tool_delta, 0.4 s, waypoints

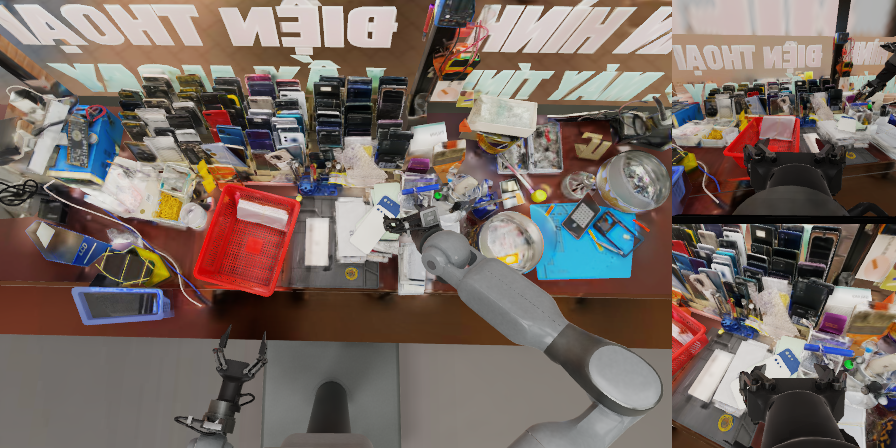R 175 1094 266, -19 84 50, 94 1 33, 89. L -226 1063 -52, 18 27 95, 98 0 -18, 89. Camera 1275, 0 98 20, 100 0 0

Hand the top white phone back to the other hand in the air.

R462440537500484498500
